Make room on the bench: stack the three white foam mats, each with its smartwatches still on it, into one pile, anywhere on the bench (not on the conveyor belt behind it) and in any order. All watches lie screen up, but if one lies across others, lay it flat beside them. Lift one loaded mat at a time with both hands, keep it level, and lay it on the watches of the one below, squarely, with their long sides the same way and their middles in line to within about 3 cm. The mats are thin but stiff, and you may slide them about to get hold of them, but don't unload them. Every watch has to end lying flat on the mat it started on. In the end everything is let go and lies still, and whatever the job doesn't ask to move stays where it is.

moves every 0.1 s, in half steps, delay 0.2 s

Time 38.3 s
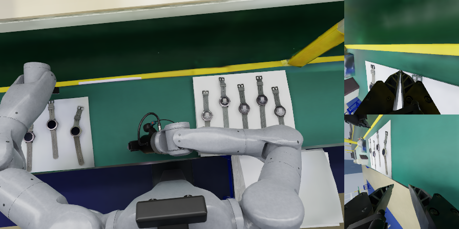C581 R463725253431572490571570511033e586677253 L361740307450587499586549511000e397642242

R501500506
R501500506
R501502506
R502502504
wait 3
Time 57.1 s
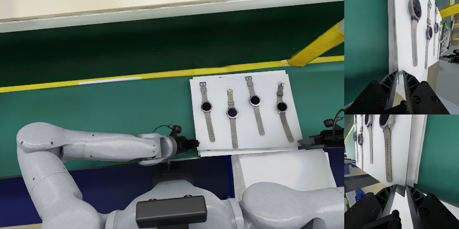C581 R632734260440580495579560512019e624633226 L532736256569571508571430506012e414659252

R496528500 L508520501
R492518497 L504512498
R490510497498500504514 L504506498502502498514
R490506495498500504513 L504502498502502498512
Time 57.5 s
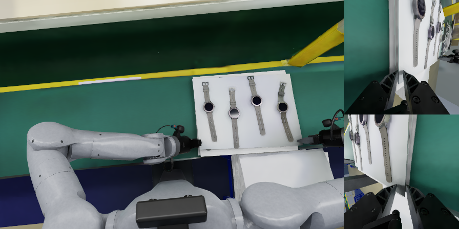C581 R634740261441580495580559512018e622641230 L534741257570571509571430506011e417662253

R492504497498500502510 L502502498500500500508
R502502496 L496506500
R505502494 L496506500
R506500497 L494506501
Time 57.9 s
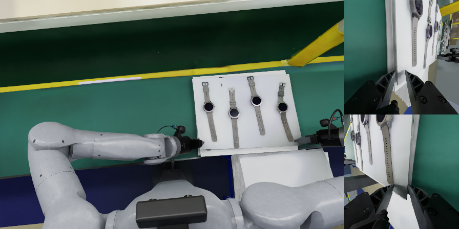C581 R632741261439579495578561512030e621642231 L535741257571570509570429505022e418662253

R506500497 L496506502
R502498498 L498502502
R500498498 L500500502
hold
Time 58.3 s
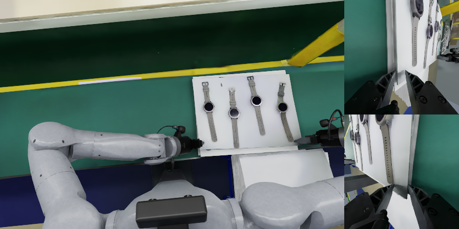C581 R632741260439579494578561511030e622642231 L535741257571570509570429505022e418663253

hold
hold
hold
R504492500502500496500 L492492499
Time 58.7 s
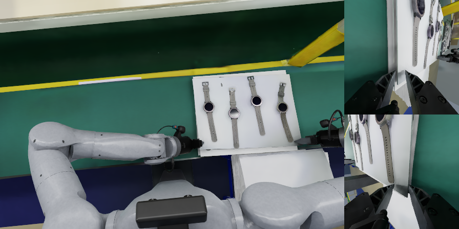C581 R632741260439579494579561511030e622641230 L535741257570571509571429505022e418662253

R510486501503500492500 L484484498
R518470504501502486500 L478468500499500510500
R520460506502502480500 L478452502498500520500
R517438512506500478530 L477428510500500526539
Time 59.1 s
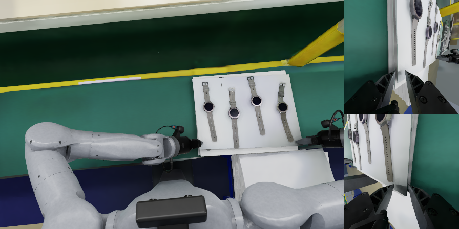C581 R634740260443582495581557511030e623637228 L533739256569572508572431506022e416660253

R513422513506500478530 L471420513501500534539
R512408523508502481516 L454414518505502529524
R511402529510504483500 L436414520506502523506e466444497
R511412531511504487500 L422424523506498523500e455448484
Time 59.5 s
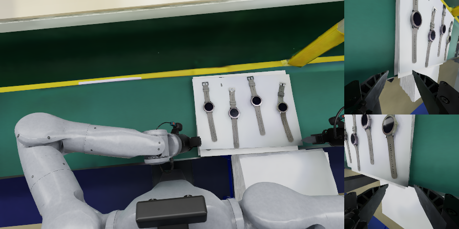C581 R637728262457590496589543512058e625622218 L525726257550586507586449508057e416651258

R509422527509502489500 L427426523506498519500
R506440521507502491500 L440440518505500515500
R504450518507502493500 L452452520505500513500
R503468510505502494500 L467468511503500508500
